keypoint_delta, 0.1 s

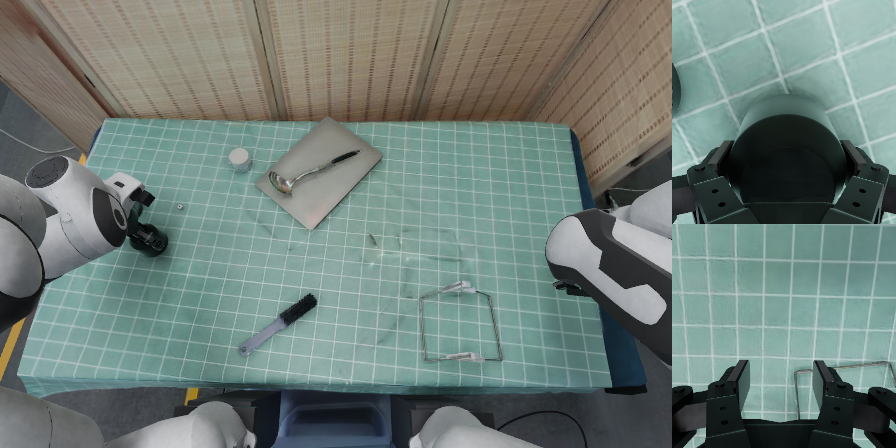R 431 692 179, 0 100 -1, -8 -1 -100, 44. L -480 835 300, 0 100 0, 89 0 -46, 69. Camera 874, -1 93 37, 100 1 0

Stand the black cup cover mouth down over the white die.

R500500500500500504500500496 L506469508480499512520499490
